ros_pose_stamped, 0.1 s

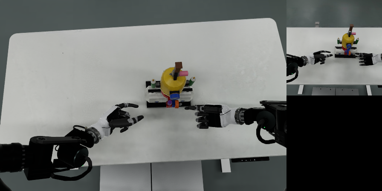R 381 -129 104, 37 92 12, 20 4 -98, 48, tips -42 118 190, -43 182 204, -49 122 152, -69 128 142, -89 134 133. L 360 44 141, 36 -93 4, 71 25 -66, 59, tips 37 84 198, 40 174 210, 44 111 155, 66 115 148, 87 119 142. Camera 158 27 959, 30 0 -95, 0 -100 0
right_pose: {position: {x: 0.3810, y: -0.1290, z: 0.1041}, orientation: {x: -0.660, y: 0.070, z: -0.205, w: 0.719}}
right_gripper: {position: 0.0477}
right_thumb: {thumb_x: -0.0422, thumb_y: 0.1178, thumb_z: 0.1898}
right_index: {index_x: -0.0427, index_y: 0.1818, index_z: 0.2045}
right_middle: {middle_x: -0.0493, middle_y: 0.1218, middle_z: 0.1515}
right_ring: {ring_x: -0.0689, ring_y: 0.1280, ring_z: 0.1417}
right_little: {little_x: -0.0887, little_y: 0.1344, little_z: 0.1328}
left_pose: {position: {x: 0.3604, y: 0.0437, z: 0.1408}, orientation: {x: 0.166, y: 0.672, z: -0.591, w: 0.414}}
left_gripper: {position: 0.0594}
left_thumb: {thumb_x: 0.0370, thumb_y: 0.0838, thumb_z: 0.1981}
left_index: {index_x: 0.0399, index_y: 0.1743, index_z: 0.2100}
left_middle: {middle_x: 0.0438, middle_y: 0.1114, middle_z: 0.1549}
left_ring: {ring_x: 0.0655, ring_y: 0.1153, ring_z: 0.1484}
left_little: {little_x: 0.0870, little_y: 0.1186, little_z: 0.1422}

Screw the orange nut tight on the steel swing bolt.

right_pose: {position: {x: 0.3786, y: -0.1342, z: 0.1045}, orientation: {x: -0.654, y: 0.058, z: -0.223, w: 0.721}}
right_gripper: {position: 0.0531}
right_thumb: {thumb_x: -0.0421, thumb_y: 0.1187, thumb_z: 0.1896}
right_middle: {middle_x: -0.0492, middle_y: 0.1218, middle_z: 0.1514}
right_ring: {ring_x: -0.0689, ring_y: 0.1280, ring_z: 0.1416}
right_little: {little_x: -0.0887, little_y: 0.1344, little_z: 0.1327}
left_pose: {position: {x: 0.3604, y: 0.0450, z: 0.1393}, orientation: {x: 0.162, y: 0.673, z: -0.591, w: 0.414}}
left_gripper: {position: 0.0629}
left_thumb: {thumb_x: 0.0370, thumb_y: 0.0840, thumb_z: 0.1982}
left_index: {index_x: 0.0399, index_y: 0.1741, index_z: 0.2101}
